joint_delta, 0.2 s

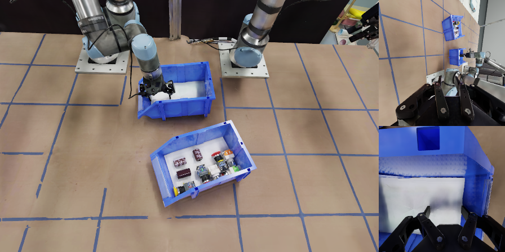R joints 114 -83 136 -145 -84 20, 295 -63 32, -1 12 -99, 8 -99 -12, 86. L joints -18 -92 -83 -138 78 78, 270 602 381, 0 -71 -71, -1 -71 71, 40. Camera 870 12 807, -49 6 -87, 2 100 6

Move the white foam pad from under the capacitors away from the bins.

R493504509478524493499 L500500500500500500499
